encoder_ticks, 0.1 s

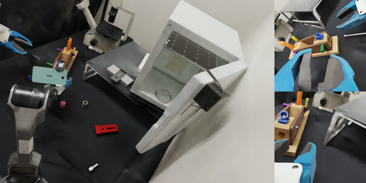R joints 40 98 -34 19 -43 112, 434 -12 91, 88 36 -30, 44 -86 25, 41. L joints 23 65 -55 -57 62 -112, 354 174 201, 69 -55 -48, -73 -48 -49, 29. Camera -174 -509 867, 74 13 -66, 47 -80 37
2508,3161,1663,2265,1559,3324,41,2307,2790,1424,1403,2753,770,29

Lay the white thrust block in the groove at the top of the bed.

2478,3102,1677,2310,1641,3180,40,2307,2790,1424,1403,2753,770,30
